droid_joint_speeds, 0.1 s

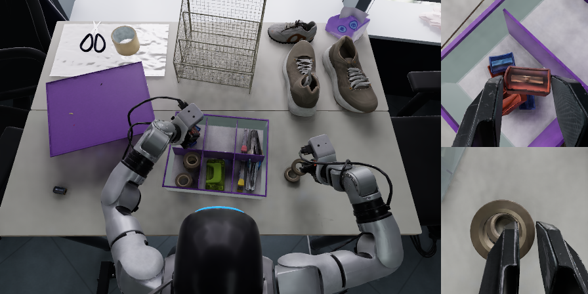R joints -35 -78 9 -7 84 70 -1, 298 -240 81, 50 21 -84, 32 -95 -5, 11. L joints -72 40 -40 19 -33 60 -32, 399 81 72, 45 -42 -79, -76 -65 -8, 32. Camera -2 7 851, 41 -1 -91, 1 -100 1

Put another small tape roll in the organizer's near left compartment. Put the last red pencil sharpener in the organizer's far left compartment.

[0.00, 0.00, 0.00, 0.00, 0.00, 0.00, 0.00, 1.00, 0.06, -0.21, -0.15, 0.34, 0.14, -0.23, 0.03, 0.99]
